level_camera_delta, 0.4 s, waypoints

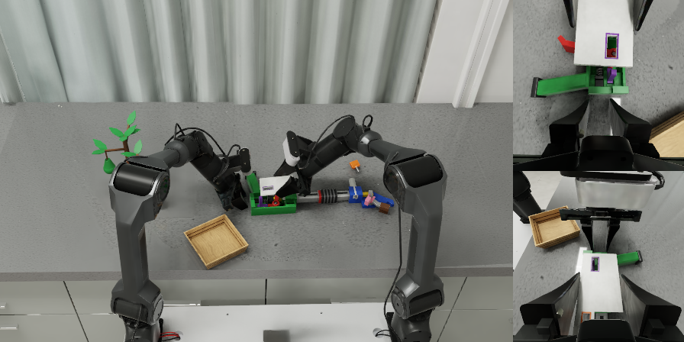R 67 987 968, -70 71 -4, -6 0 100, 57. L -35 1040 963, 49 87 4, 8 0 -100, 29. Camera 1065, 0 70 71, 100 0 0

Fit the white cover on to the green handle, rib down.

R484510493499497501460 L500500500500500500501
